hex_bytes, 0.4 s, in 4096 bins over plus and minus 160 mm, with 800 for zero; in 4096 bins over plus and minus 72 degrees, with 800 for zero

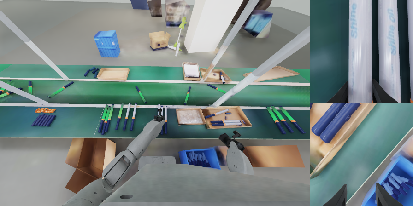R 624 809 162, 33 81 47, 66 16 -73, 35. L 58 881 371, 3 87 49, 100 0 -5, 26. Base. Head 0 57. Camera 914, 1 84 54, 100 -2 0

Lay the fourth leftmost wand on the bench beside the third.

8008008008008008009C68948186CE7E07F6805E40800800800800800
